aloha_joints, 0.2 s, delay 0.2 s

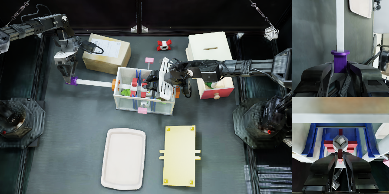R joints -19 0 33 24 18 149, 116 -26 133, 8 64 -76, -99 12 0, 9. L joints 58 12 24 -28 92 68, 151 263 106, -72 -10 -69, -70 8 71, 24. Camera -308 -24 1066, 37 0 -93, 0 -100 0
[1.008, 0.216, 0.412, -0.486, 1.602, 1.180, 0.38, -0.329, -0.005, 0.572, 0.421, 0.319, 2.597, 0.14]

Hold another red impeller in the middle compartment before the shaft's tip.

[0.982, 0.223, 0.384, -0.506, 1.595, 1.152, 0.00, -0.329, -0.005, 0.572, 0.421, 0.319, 2.597, 0.00]
